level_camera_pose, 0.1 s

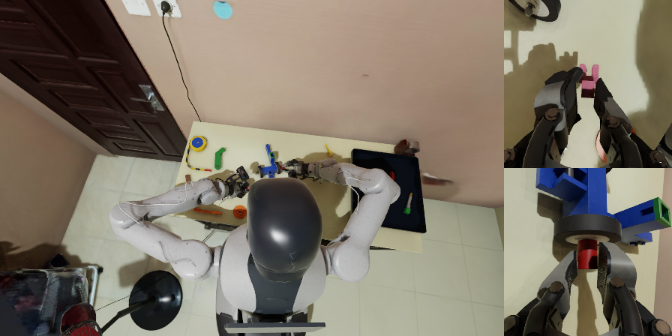R 162 1184 434, -86 47 22, -16 -65 75, 20. L -33 1138 300, 69 69 22, 48 -21 -85, 12. Camera 1227, -1 94 34, 100 1 0
R541796358414547522484435575020 L492785325569569522548479415012

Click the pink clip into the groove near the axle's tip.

R541796358414546522484435575000 L493781326570567523556467424000
